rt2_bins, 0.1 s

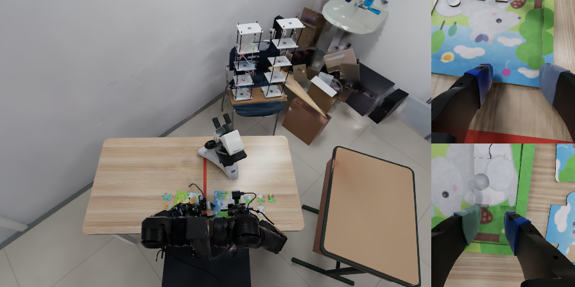R 201 -164 28, 35 1 -94, 5 -100 1, 22. L 191 -51 16, 10 -88 -47, -99 -12 0, 40. Camera -155 -47 1329, 51 -1 -86, 0 -100 1

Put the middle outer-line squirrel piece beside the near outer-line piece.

0 127 128 127 128 129 128 203 128 128 128 128 128 128 155
